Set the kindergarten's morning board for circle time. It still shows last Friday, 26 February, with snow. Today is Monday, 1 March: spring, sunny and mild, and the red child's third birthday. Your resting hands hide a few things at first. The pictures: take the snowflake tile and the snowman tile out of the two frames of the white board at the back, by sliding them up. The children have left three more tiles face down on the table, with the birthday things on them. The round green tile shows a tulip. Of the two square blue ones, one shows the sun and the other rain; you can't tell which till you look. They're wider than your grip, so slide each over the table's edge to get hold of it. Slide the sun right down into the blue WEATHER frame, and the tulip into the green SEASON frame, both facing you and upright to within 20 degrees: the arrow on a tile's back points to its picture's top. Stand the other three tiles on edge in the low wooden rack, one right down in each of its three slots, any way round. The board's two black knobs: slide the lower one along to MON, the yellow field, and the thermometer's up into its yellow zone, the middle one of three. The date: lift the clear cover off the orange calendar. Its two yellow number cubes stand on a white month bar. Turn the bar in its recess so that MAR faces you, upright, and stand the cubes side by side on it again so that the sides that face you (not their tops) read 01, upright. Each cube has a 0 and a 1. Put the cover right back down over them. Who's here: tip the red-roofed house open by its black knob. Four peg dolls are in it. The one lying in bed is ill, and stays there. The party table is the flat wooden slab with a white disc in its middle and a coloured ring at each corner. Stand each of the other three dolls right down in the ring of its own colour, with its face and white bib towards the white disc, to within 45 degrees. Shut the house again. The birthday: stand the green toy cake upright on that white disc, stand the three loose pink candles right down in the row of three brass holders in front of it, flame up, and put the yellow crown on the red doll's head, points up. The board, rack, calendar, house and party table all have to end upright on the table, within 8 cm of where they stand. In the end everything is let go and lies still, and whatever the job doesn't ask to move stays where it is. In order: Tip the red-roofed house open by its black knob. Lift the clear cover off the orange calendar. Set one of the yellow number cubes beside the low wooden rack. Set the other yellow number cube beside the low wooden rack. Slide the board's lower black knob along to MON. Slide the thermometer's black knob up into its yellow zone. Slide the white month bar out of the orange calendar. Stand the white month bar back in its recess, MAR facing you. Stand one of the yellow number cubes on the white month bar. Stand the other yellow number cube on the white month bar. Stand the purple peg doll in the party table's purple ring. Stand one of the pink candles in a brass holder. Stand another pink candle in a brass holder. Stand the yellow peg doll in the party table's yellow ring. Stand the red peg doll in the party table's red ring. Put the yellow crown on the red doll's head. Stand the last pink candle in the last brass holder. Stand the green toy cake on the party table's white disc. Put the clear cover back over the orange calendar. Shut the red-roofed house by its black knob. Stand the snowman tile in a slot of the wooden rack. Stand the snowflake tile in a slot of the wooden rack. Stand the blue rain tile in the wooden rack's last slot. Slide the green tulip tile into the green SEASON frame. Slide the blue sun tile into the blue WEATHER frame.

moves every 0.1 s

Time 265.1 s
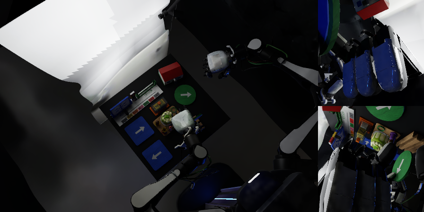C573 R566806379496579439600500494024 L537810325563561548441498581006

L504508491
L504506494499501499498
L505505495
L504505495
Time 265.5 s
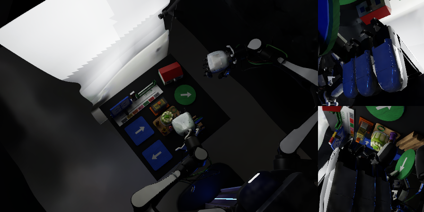C573 R566806379496579439600500494024 L538812323564561547441499581006

L503503496
L501503497
L499504499500499500498
L499503500
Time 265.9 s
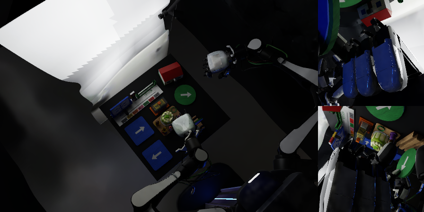C573 R566806379496579439600500494024 L538814322564561547441500581006

hold
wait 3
L500500500
L500502500
L500504500500500499498
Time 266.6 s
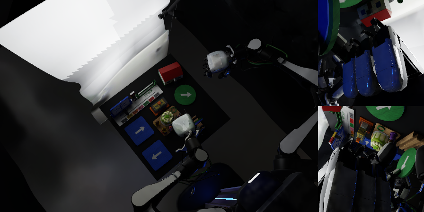C573 R566806379496579439600500494024 L538814322564561547441500580006

L500506500
L499507500
L500506500
L501507499
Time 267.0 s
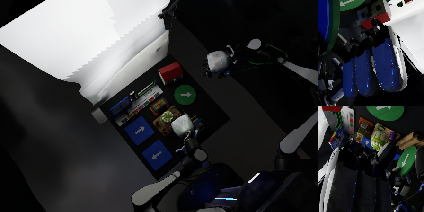C573 R566806379496579439600500494024 L538817322564561547440500580006

L501507500
L501506500
L501506500
L501507500
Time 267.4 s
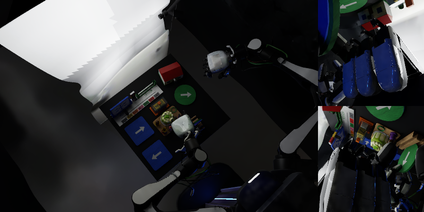C573 R566806379496579439600500494024 L538819322564561547440500580006

L500506499
L501505499
L501505500
L501503500
